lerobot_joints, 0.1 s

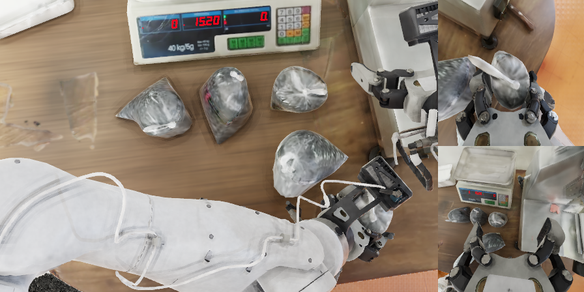R joints 27 -12 -23 -136 5 49 28, 454 -243 279, 81 11 -58, 14 -99 0, 119. L joints -2 -94 28 -100 -22 35 -3, 259 -223 93, 23 -67 -71, -87 -47 17, 68. Camera 231 19 875, 21 -3 -98, -12 -99 0
{"right_j1.pos": 27.3, "right_j2.pos": -11.6, "right_j3.pos": -22.8, "right_j4.pos": -135.8, "right_j5.pos": 4.7, "right_j6.pos": 49.0, "right_j7.pos": 28.1, "right_grip.pos": 99, "left_j1.pos": -2.4, "left_j2.pos": -94.5, "left_j3.pos": 27.8, "left_j4.pos": -100.5, "left_j5.pos": -22.3, "left_j6.pos": 35.0, "left_j7.pos": -3.3, "left_grip.pos": 57}

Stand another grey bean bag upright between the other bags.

{"right_j1.pos": 27.3, "right_j2.pos": -11.6, "right_j3.pos": -22.8, "right_j4.pos": -135.8, "right_j5.pos": 4.7, "right_j6.pos": 49.0, "right_j7.pos": 28.1, "right_grip.pos": 99, "left_j1.pos": -2.6, "left_j2.pos": -94.2, "left_j3.pos": 27.7, "left_j4.pos": -100.8, "left_j5.pos": -22.2, "left_j6.pos": 35.1, "left_j7.pos": -3.2, "left_grip.pos": 23}
